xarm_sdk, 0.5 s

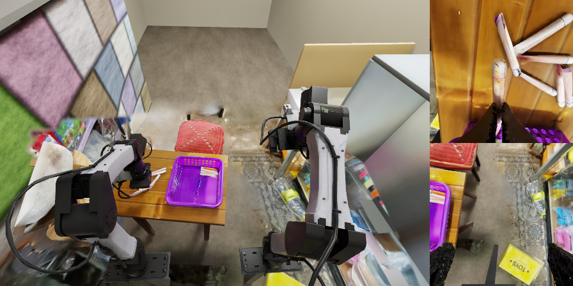R 275 -275 307, 43 0 -90, -1 -100 -1, 94. L 276 235 77, 1 1 -100, 100 6 1, 7. Camera -125 -19 810, 64 -4 -76, -5 -100 1
right.set_servo_cartesian([275.5, -275.5, 307.5, -179.6, -25.6, -0.6])
right.set_gripper_position(850)
left.set_servo_cartesian([275.7, 234.6, 77.2, 179.4, -0.5, 93.2])
left.set_gripper_position(61)

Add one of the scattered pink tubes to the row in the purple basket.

left.set_servo_cartesian([290.4, 153.5, 111.8, 180.8, -0.3, 90.3])
left.set_gripper_position(5)
